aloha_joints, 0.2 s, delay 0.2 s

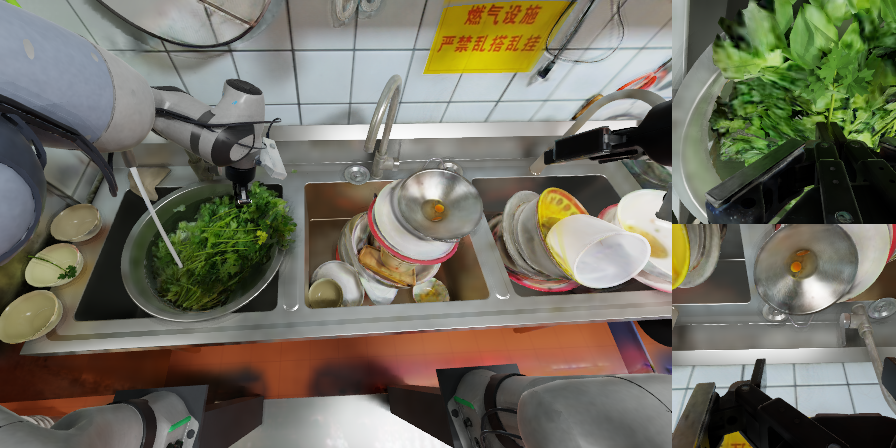R joints -1 -64 -8 -159 -4 127 -5, 353 -404 634, 51 2 -86, -1 100 1, 88. L joints -23 25 5 -116 14 126 -136, 522 230 289, -15 27 -95, -95 -31 6, 5. Camera 74 -3 937, 50 -6 -87, -6 -100 3
[-0.400, 0.429, 0.079, -2.026, 0.237, 2.205, -2.369, 0.06, -0.015, -1.115, -0.131, -2.774, -0.065, 2.208, -0.081, 1.00]

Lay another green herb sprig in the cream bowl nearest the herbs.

[-0.401, 0.428, 0.080, -2.026, 0.237, 2.202, -2.369, 0.23, -0.015, -1.115, -0.131, -2.774, -0.065, 2.208, -0.081, 1.00]
